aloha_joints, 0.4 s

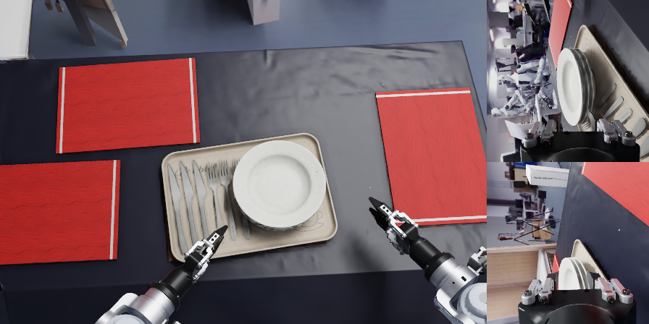R joints -121 28 49 120 137 -9 -15, 388 -274 119, 83 46 -32, -27 -17 -95, 44. L joints 32 -17 54 -129 41 22 -11, 367 52 117, 67 -66 -34, -23 25 -94, 43. Camera 103 38 1225, 35 -4 -93, -12 -99 0
[0.561, -0.291, 0.943, -2.248, 0.712, 0.384, -0.186, 0.48, -2.120, 0.490, 0.848, 2.090, 2.383, -0.157, -0.257, 0.49]

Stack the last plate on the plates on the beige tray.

[0.584, -0.186, 0.940, -2.289, 0.704, 0.338, -0.240, 0.51, -2.120, 0.490, 0.848, 2.090, 2.383, -0.157, -0.257, 0.50]
